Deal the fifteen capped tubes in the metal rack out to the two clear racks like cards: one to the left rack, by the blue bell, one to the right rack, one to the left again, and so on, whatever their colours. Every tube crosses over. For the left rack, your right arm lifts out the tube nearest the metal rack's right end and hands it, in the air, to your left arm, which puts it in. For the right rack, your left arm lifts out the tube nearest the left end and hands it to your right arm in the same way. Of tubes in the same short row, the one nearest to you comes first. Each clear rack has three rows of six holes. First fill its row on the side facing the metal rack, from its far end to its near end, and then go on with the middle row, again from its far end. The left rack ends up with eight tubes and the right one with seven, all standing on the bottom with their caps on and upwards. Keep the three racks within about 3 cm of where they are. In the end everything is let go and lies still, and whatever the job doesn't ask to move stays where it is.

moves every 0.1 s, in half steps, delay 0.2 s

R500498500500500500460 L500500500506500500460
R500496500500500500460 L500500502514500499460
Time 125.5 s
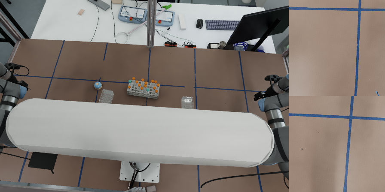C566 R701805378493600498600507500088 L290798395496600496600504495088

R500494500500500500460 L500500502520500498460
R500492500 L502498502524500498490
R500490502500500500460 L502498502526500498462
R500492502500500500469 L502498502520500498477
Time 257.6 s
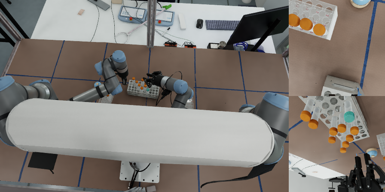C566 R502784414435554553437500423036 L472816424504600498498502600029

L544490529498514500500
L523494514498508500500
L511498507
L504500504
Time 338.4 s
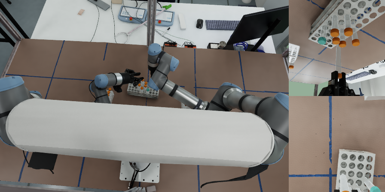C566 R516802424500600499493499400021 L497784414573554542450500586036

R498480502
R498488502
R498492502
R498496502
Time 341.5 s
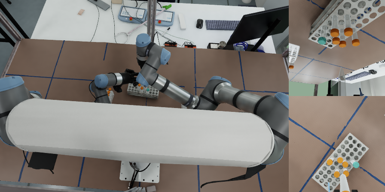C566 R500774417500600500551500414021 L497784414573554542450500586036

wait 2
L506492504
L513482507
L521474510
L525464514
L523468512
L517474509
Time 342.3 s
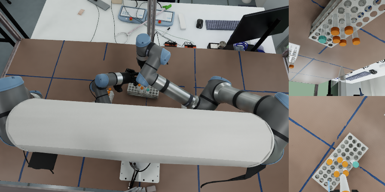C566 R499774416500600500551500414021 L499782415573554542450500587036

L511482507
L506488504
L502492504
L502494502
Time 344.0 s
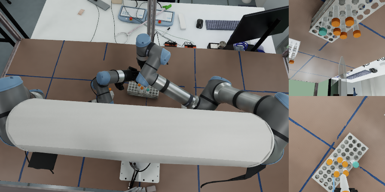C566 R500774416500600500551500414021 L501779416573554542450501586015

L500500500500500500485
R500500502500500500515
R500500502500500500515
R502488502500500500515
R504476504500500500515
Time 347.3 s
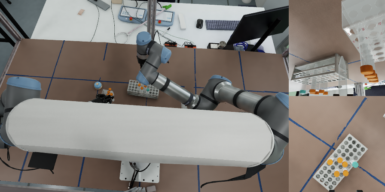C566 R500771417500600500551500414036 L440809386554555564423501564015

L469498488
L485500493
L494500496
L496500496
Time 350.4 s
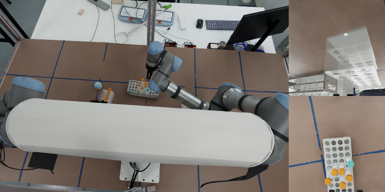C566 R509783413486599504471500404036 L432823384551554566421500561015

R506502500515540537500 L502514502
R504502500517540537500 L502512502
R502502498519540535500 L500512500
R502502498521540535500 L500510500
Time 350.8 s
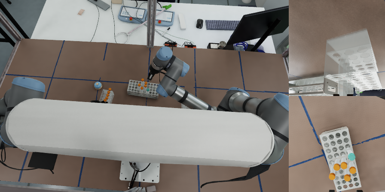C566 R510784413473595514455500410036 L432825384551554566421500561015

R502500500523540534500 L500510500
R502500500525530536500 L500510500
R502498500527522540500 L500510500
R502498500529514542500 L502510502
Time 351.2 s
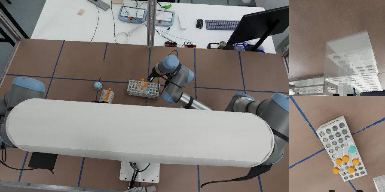C566 R510784413463589527441501419036 L432826384551554566421500561015

R502498498531508544500 L502510502
R502498498533504544500 L502510502
R502498498535502543500 L502510502498500502490
R502498498536500545500 L502508502
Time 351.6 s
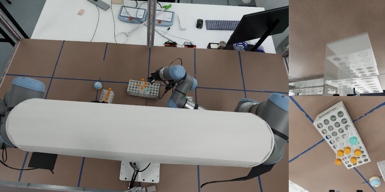C566 R510785414451577540437500423036 L432827384551554566421500561015

R504500500535500543500 L502510502
R502500500527500534500 L502508502
R502500498518500523500 L502504502
R502500498511500513500 L500504502
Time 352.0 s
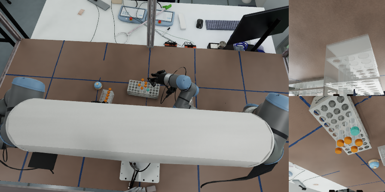C566 R510784414438561550437500423036 L432828384551555566421500561015

R502500500505500508500
hold
hold
hold
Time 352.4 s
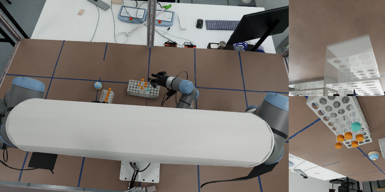C566 R511784413435555553437500423036 L432828384551555566421500561015

L500500500500500502514
L500500500500500502514
L493494490500500502514
L487490483500500500514
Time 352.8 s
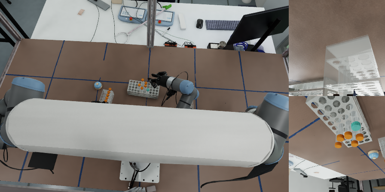C566 R511785413435554553437499423036 L432829384551555566421500561015

L484482477494500504508
L480476473488500507500
L482470475475500518500
L484468477466500525500
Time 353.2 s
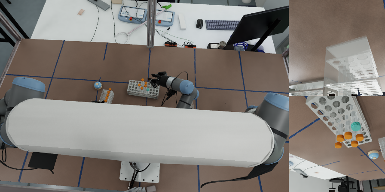C566 R511785413435554553437499423036 L431827383550557566421499561029

L487462485458500531500
L489460489453500536500
L491456493453506538500
L492456495453512538500
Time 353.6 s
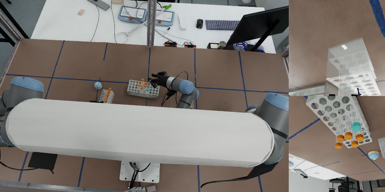C566 R511785414435555553437499423036 L430824380543571556421500561029

L494454494455522538500
L498454496457530537500
L500454496459536537500
L502456498463540537500
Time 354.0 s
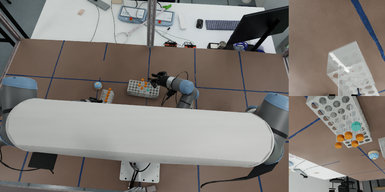C566 R511785414435555553437499423036 L429819380533586539425499566029

L504456498465542537500
L506456500467544537500
L510456499469544538500
L512456501471546538500
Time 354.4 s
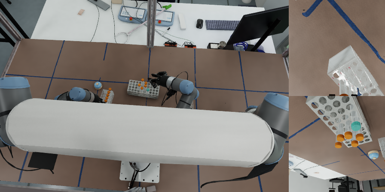C566 R511784414435554553437499423036 L429814380523595519437499578029

L510466499478534530500
L508476499485524519500
L504484498491514511500
L502490500496506504500
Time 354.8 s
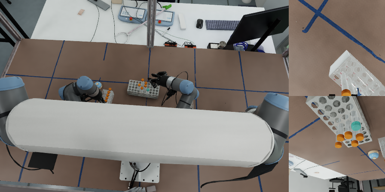C566 R511784414435554553437499423036 L430810380510599506451500587029

L502494500
hold
hold
hold
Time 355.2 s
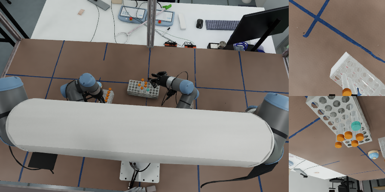C566 R511784414435554553437499423036 L430809380508600504453500588029

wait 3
L508508505500504500500
L530522524500512502500
L564542551498526506500
L609560584499540508500
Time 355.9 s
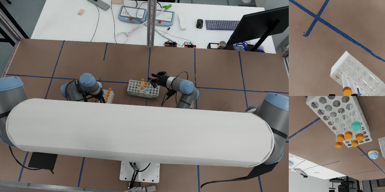C566 R511784414435554553437499423036 L431809380509600504454500589029

L651568613499554512500
L693564634497566512500
L724548643497572512500
L681528613497558510500
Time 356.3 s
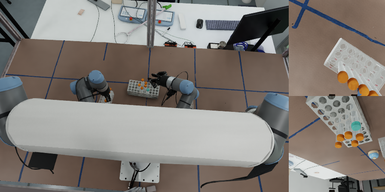C566 R511784414435554553437499423036 L445816391506600503471499596029

L691508608497558510500
L690486600495558508500
L694472596495558508500
L679462585495554508500
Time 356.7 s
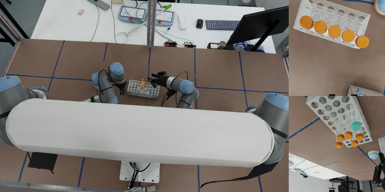C566 R511784414435554553437499423036 L469820406502600500497500600029

L641462563494542506500
L595470541496528504500
L556480524498516502500
L529490512498508502500
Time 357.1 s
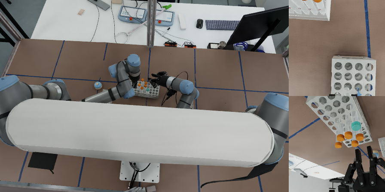C566 R511784414435554553437499423036 L489816415499600498518502598029

L513494507
L504498504
hold
hold
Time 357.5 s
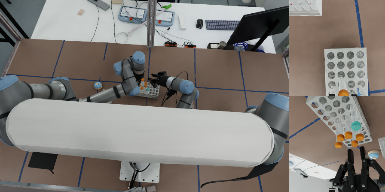C566 R511784414435554553437499423036 L492814416498600498521503598029

hold
hold
hold
hold
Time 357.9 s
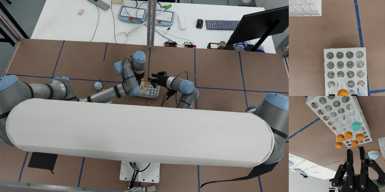C566 R511784414435554553437499423036 L492815417497600497522503598029

L500504500500502500500
L502510500
L502514500500504500500
L502516500500506500500
L502516498500506500500
L502516498500506500500
L502516498
L502516498
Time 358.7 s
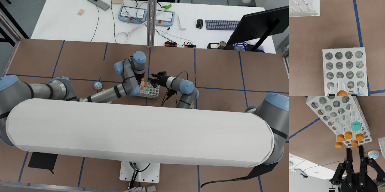C566 R511784414435554553437499423036 L493816417497600497523503597029

L500516496
L500514496
L500514496
L498514496
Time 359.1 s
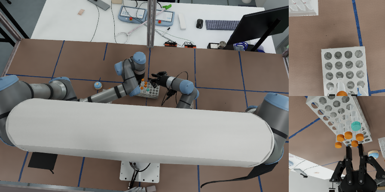C566 R511784414435554553437499423036 L493817417497600498525503597029

L498514498
L498512498
L498512498
L500512496
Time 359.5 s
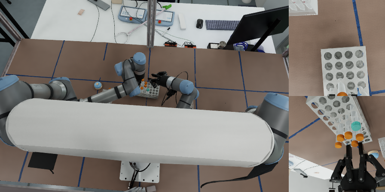C566 R511784414435554553437499423036 L493818417497600498525503597029

L500512496
L500514496
L498514496
L498512498
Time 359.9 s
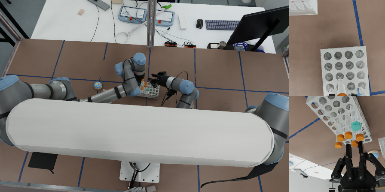C566 R511784414435554553437499423036 L493819417497600498525503597029

L498508498
L498506498
L500506498
L500506498
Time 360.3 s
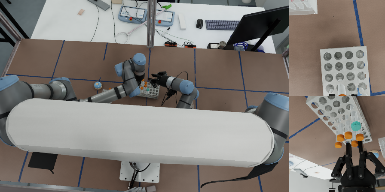C566 R511784414435554553437499423036 L493820417497600498525503597029

L500504496
L500504498
hold
hold
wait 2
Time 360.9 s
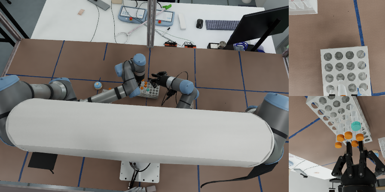C566 R511784414435554553437499423036 L493821417497600498525503597029

L500498500500500500471
L500498500500500500471
L500496500500500500471
L498492502
L498482502500500500480
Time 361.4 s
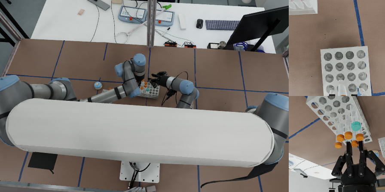C566 R511784414435554553437499423036 L493821417497600498525503597021

L498470504500500500480
L498460504502500498480
L500454504
L502450502
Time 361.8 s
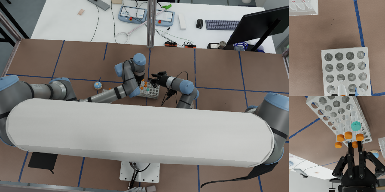C566 R511784414435554553437499423036 L492819417497600497525503597021

L500448502502500496490
L500448502
L500448502504500496490
L500448500
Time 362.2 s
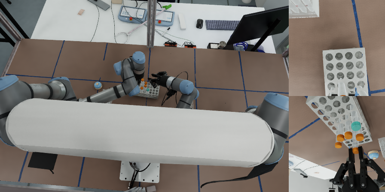C566 R511784414435554553437499423036 L492814417498600498525502597021

L500448500
L498448500
L498450502
L500448502
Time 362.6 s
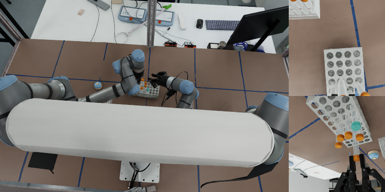C566 R511784414435554553437499423036 L492808417499600499524501597021

L502448502
L504458502
L504470502
L504480502
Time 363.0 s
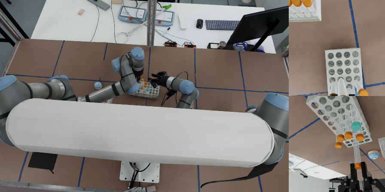C566 R511784414435554553437499423036 L491802417499600499524501597021

L502488502
L502492502
L502494502
L502496500
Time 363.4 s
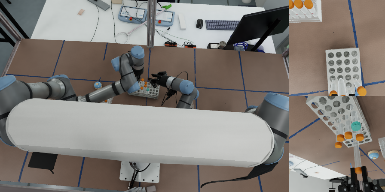C566 R511784414435554553437499423036 L492801417499600499524501597021

hold
hold
hold
hold
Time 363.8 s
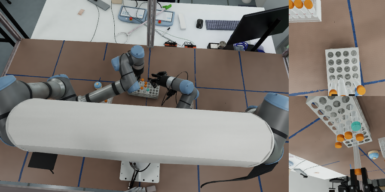C566 R511784414435554553437499423036 L492800417500600500525501597021

hold
L508490501500506498490
L528462502500520498490
L556420502500540498490
L580380500500558500490
L594352497500570500490
L592346493500572500490
L576368492500560500490
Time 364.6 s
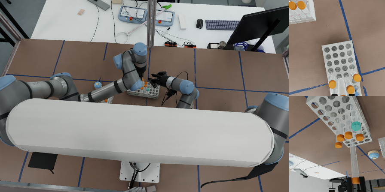C566 R511784414435554553437499423036 L499790417500600500541500591021

L552408494500542500490
L530444496500526500490
L514472497500514500490
L506488500500506500490
